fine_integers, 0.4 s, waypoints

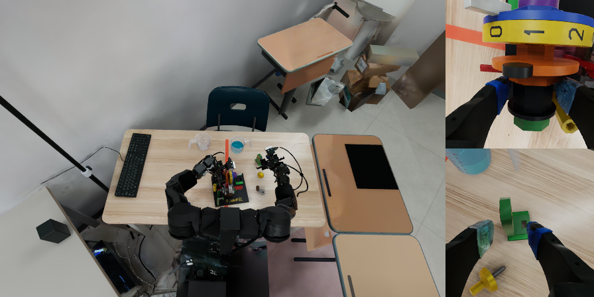R 448 -205 104, 71 31 -64, 42 -91 1, 32. L 331 25 92, 6 -33 -94, -98 -21 1, 44. Camera -172 31 1268, 50 0 -87, 3 -100 2
44782,-20494,10420,-26329,-5845,-12473,3207,33082,2452,9157,22507,-18243,3783,4393

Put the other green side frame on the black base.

45822,-19657,9072,-26300,-5868,-12203,3162,33086,2472,9165,22503,-18261,3758,0
